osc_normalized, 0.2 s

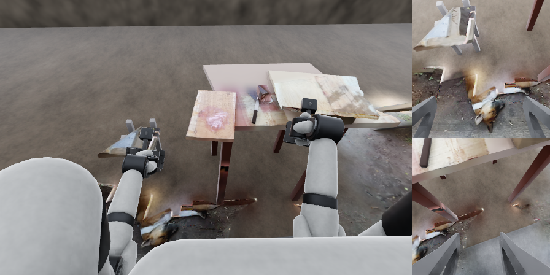R 556 -263 132, 65 -18 -74, -28 -96 0, 41. L 582 275 -3, 72 11 -69, -1 -99 -17, 89. Base. Camera 65 58 629, 70 -2 -72, -2 -100 1

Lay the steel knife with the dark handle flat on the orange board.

[0.000, 0.000, 0.000, 0.000, 0.000, 0.000, 0.07, 0.000, 0.000, 0.000, 0.000, 0.000, 0.000, -0.98, 0.055, 0.027, 0.000]
